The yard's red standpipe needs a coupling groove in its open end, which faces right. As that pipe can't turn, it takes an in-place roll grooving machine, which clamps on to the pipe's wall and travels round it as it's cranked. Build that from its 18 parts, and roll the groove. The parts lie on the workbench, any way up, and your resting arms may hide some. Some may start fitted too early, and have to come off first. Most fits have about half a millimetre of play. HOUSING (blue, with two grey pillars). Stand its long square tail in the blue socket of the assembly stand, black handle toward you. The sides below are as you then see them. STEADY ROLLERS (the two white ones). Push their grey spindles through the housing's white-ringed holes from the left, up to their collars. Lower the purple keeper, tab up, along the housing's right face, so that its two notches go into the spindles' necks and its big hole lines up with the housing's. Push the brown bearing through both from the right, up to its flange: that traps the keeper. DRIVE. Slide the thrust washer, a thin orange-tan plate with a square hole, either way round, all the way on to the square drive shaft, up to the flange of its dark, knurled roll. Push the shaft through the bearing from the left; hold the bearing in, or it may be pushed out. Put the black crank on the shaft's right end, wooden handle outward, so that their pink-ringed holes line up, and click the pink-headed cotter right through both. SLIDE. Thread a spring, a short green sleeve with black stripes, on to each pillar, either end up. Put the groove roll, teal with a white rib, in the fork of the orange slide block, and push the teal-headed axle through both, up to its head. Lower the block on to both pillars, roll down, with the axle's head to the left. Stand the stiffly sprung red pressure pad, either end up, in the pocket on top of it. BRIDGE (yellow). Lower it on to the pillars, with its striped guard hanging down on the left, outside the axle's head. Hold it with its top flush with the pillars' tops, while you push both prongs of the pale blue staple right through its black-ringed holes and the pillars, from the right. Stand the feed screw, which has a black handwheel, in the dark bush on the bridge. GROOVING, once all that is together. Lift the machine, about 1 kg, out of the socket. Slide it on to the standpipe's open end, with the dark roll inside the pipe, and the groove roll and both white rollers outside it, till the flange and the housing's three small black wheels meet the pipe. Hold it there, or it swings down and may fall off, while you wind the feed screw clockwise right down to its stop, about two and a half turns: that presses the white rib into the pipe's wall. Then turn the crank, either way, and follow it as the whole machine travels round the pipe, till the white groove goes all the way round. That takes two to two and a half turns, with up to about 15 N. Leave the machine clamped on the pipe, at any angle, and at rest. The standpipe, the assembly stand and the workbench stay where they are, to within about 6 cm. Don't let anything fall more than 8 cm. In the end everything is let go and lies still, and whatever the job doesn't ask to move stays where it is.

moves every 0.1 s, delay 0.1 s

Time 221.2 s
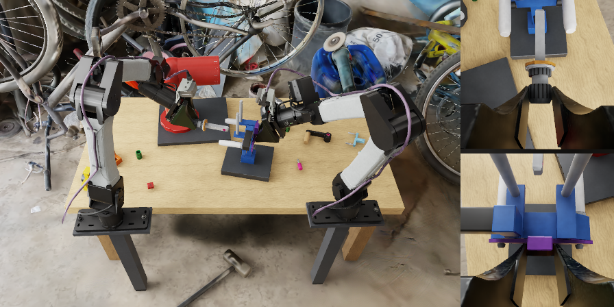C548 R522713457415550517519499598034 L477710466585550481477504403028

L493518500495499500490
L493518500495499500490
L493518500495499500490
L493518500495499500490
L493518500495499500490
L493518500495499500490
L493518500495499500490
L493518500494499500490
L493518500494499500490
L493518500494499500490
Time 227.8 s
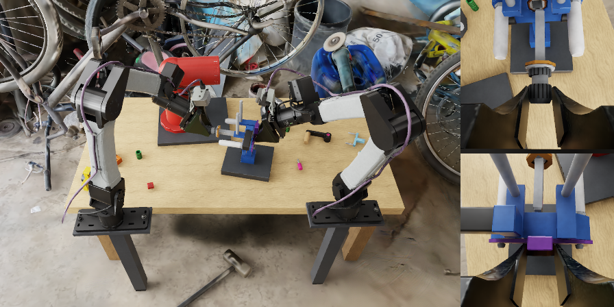C548 R522713457415550517519499598034 L487715464586548486480506402028

L498497500
L499497499
L500496499
L500496499
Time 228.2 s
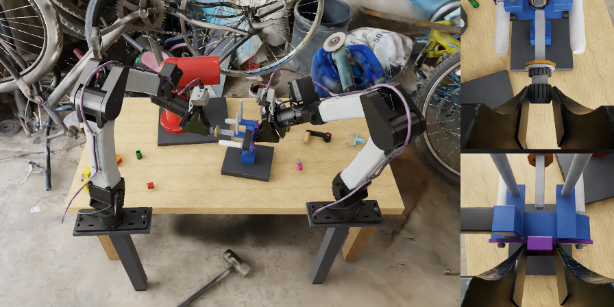C548 R522713457415550517519499598034 L486715464586548486481506402028

L500497499
hold
hold
L500502499
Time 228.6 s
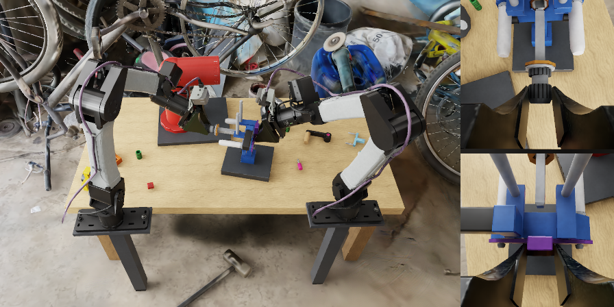C548 R522713457415550517519499598034 L486714464586548486481507402028

L500502499
hold
L500502499
L500502499
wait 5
L503500501499499500490
L506500501
L507501500
L508501501499499500490
L507501501
L507501501
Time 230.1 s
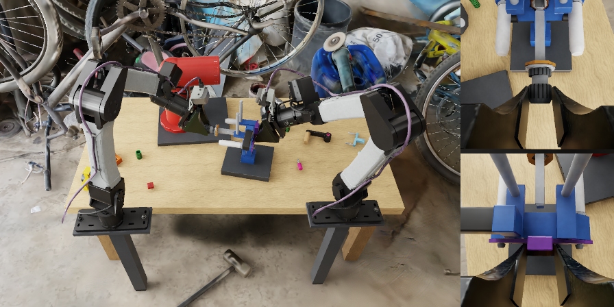C548 R522713457415550517519499598034 L487714464587548486482504402028

L506501501
L505501501
L505501502
L505500502
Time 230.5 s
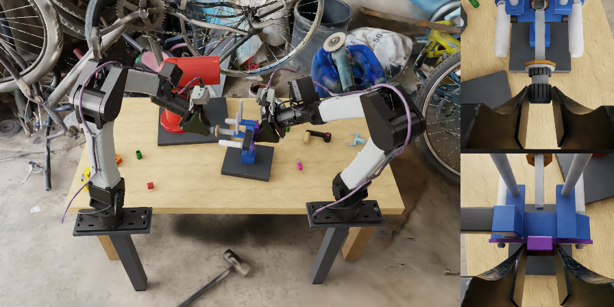C548 R522713457415550517519499598034 L487714463587548486482504402028

L505500502
L503500502
L501501502
hold
